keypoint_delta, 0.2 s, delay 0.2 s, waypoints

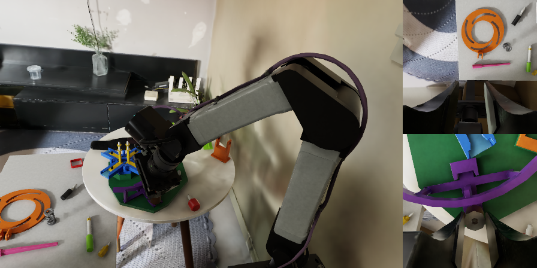R -61 518 509, -29 84 45, 84 0 54, 28. L -429 322 456, -9 91 41, 98 1 20, 35. Camera 560, 6 55 83, 99 -11 0

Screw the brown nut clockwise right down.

R502501499486502487515503506 L500500500495500499504500502
